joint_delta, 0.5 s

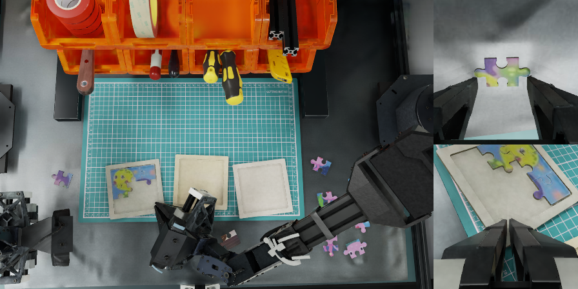R joints 34 45 -7 -73 57 101, -164 76 18, 52 67 -53, 85 -45 26, 0. L joints -54 -2 47 1 45 -57, -210 317 25, 0 0 -100, -100 -4 0, 40. Camera -186 -10 790, 19 -3 -98, -2 -100 3

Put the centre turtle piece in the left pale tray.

R503501503506495498500 L488506506500496491501
